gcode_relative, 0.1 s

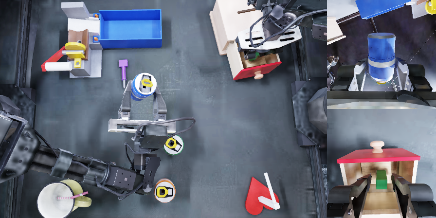R 159 -254 77, 0 2 -100, -15 99 2, 35. L 50 49 168, 100 -4 3, 3 95 31, 51. Camera -108 3 744, 18 0 -98, -2 -100 0

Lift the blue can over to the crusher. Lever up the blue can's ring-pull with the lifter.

T1 G91 G1 X0.0 Y0.0 Z0.0 A0.0 B0.0 C0.0 S38.0
T2 G91 G1 X3.6 Y-13.9 Z-4.5 A-1.2 B1.8 C0.3 S10.1
